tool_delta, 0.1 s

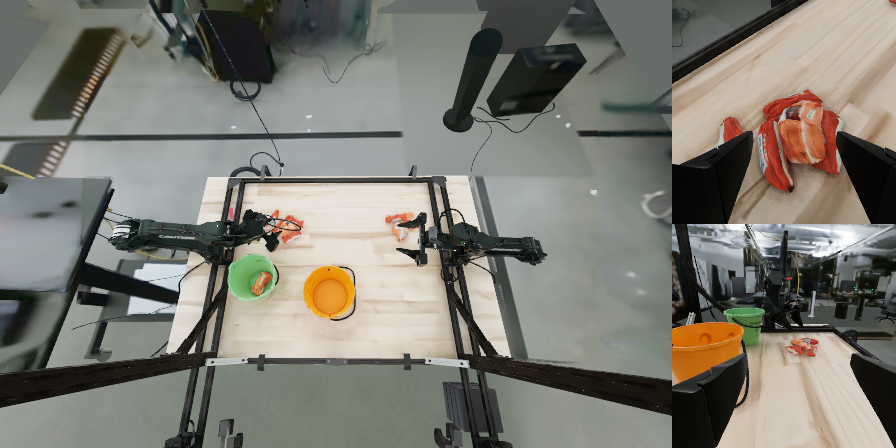R 205 849 307, -99 0 10, 10 -4 99, 80. L -254 954 395, 54 66 53, 68 3 -73, 62. Camera 1044, -1 92 39, 100 1 0

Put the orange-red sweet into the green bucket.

L496503503492507504501
